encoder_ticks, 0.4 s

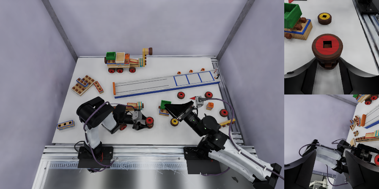R joints 50 21 19 7 9 73, 163 -95 280, 74 66 10, 26 -14 -96, 65. L joints -38 108 16 73 51 15, 173 7 38, -1 -98 -19, -100 0 0, 46. Camera -173 15 960, 51 2 -86, 1 -100 -2
2622,2281,2260,2128,2151,2878,65,1617,3281,2230,2880,2627,2221,46

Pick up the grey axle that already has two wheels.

2622,2281,2260,2128,2151,2878,66,1698,3000,2228,2454,2709,2278,46
